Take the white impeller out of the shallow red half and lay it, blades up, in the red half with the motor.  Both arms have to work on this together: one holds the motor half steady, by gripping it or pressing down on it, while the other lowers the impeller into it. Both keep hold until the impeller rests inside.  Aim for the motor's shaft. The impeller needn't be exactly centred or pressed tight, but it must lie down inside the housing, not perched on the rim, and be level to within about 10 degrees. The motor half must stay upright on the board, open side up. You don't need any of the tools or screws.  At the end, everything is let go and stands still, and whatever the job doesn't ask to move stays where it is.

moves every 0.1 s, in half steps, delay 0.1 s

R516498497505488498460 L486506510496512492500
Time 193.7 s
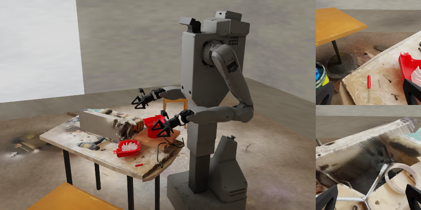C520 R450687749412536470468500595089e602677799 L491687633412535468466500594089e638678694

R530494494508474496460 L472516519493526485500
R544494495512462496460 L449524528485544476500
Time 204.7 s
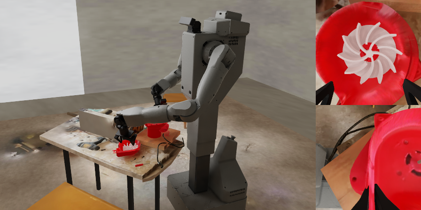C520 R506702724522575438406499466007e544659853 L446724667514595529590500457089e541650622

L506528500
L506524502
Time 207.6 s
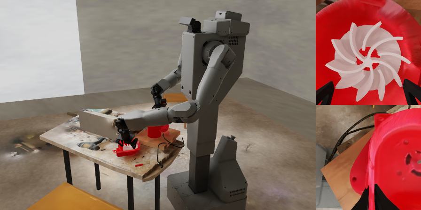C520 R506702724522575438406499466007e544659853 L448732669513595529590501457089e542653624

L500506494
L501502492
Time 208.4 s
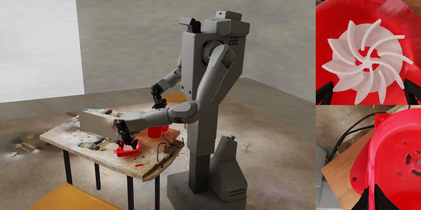C520 R506702724522575438406499466007e544659853 L448733669513595529590501457089e542653624

L497496497
L497498497
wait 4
L501500503500498500500
L504498508500496500500
L504498508
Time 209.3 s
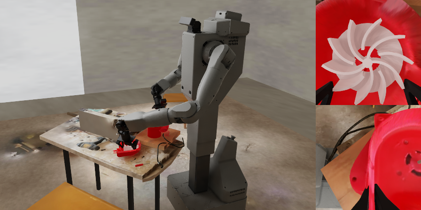C520 R506702724522575438406499466007e544659853 L448734668513595529591500458089e542653624

L504498508
L502500505
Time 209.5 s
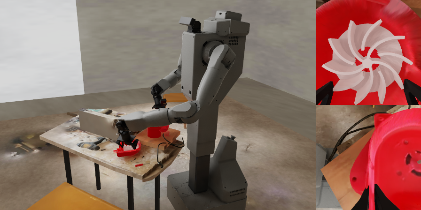C520 R506702724522575438406499466007e544659853 L448733669513595529591500459089e543653624

L503500503
hold
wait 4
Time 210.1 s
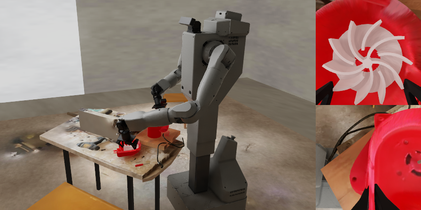C520 R506702724522575438406499466007e544659853 L448733669513595529591500459089e543653624

hold
L501504503
L501506504
L501504503
L501504503
L501504503500500500491
L502502501500500500491
L501502503500500500492
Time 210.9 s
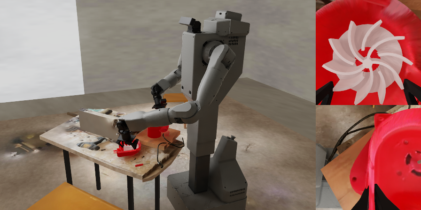C520 R506702724522575438406499466007e544659853 L449733669513595529591500459088e543654624

L502504501500500500492
L502504501500500500493
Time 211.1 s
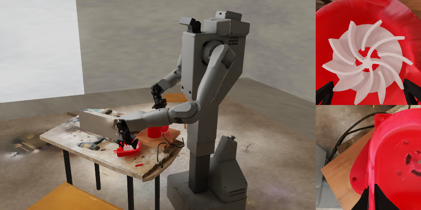C520 R506702724522575438406499466007e544659853 L449733669512595529591500459088e543654624

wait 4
L500492500
L498482499
L496468499
L493454495
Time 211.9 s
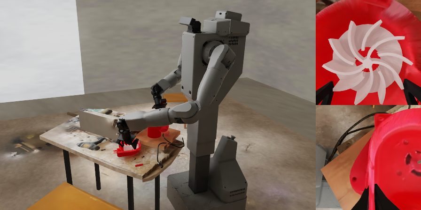C520 R506702724522575438406499466007e544659853 L449732670512595529591501459088e543653624

L491462495
L492478497
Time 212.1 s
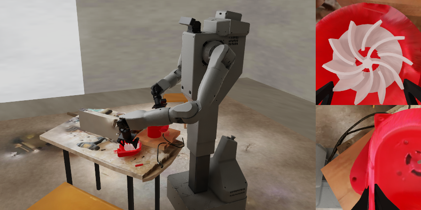C520 R506702724522575438406499466007e544659853 L450730670513595529591500459088e544653623

L491486497
L491486497
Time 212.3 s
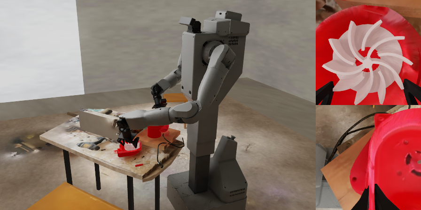C520 R506702724522575438406499465007e544659853 L450730670513595529591499459088e544653623

L491486497
L492488497
L494492498
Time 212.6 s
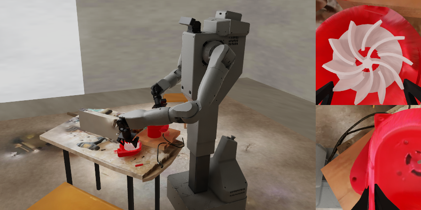C520 R506702724522575438406499465007e544659853 L449729670513595529591500459088e543653623

L498496499
hold
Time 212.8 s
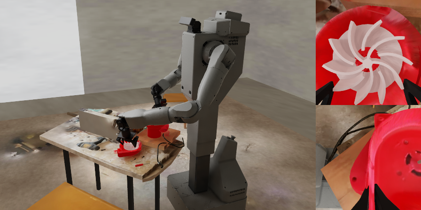C520 R506702724522575438406499465007e544659853 L449728670513595529591500459088e543652622

hold
L501478498
L500456500
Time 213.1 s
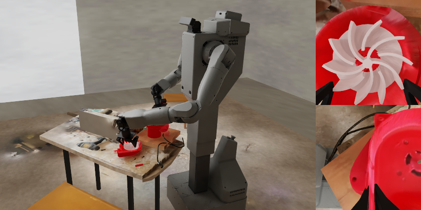C520 R506702724522575438406499465007e544659853 L449728670513595529591500459088e543652622

L496418499
L494390498
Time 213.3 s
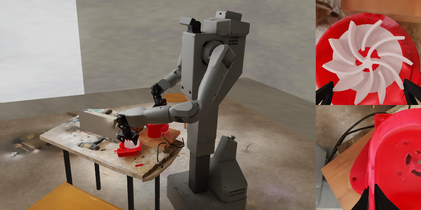C520 R506702724522575438406499465007e544659853 L450723670514595529591499459088e544651620

L501378503501488504490
L506380506499478504490
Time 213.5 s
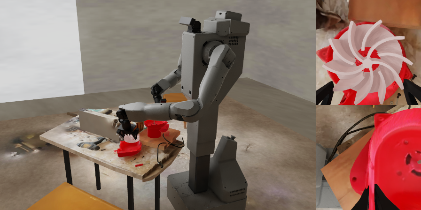C520 R506702724522575438406499465007e544659853 L450711670513595529592500460088e544648617

L534396519500474500490
L550408533500474500490e529468451
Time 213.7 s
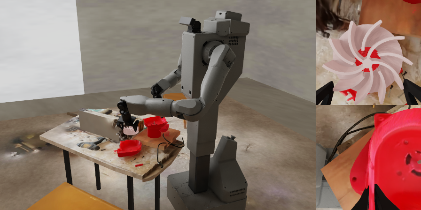C520 R506702724522575438406499465007e544659853 L450698671509595530595501469088e546645613

L562440542500480500490e531472456
L562470535497484501490
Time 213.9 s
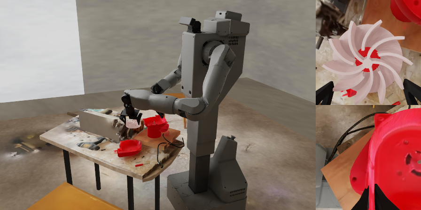C520 R506702724522575438406499465007e544659853 L456690676507595532598500478088e549643609

L552476532499484502490
L537492522500490500490
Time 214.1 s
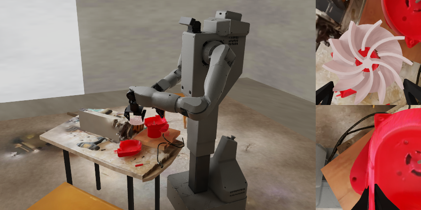C520 R506702724522575438406499465007e544659853 L462686679505595532599500484088e551642606

L541504528500490500490
L549504535500486500490e524498485
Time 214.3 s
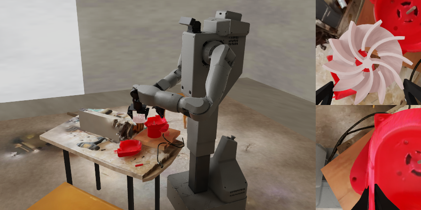C520 R506702724522575438406499465007e544659853 L466685682504595532599500487088e554642605

L565504545500484500490e531500486
L545506527498490499490
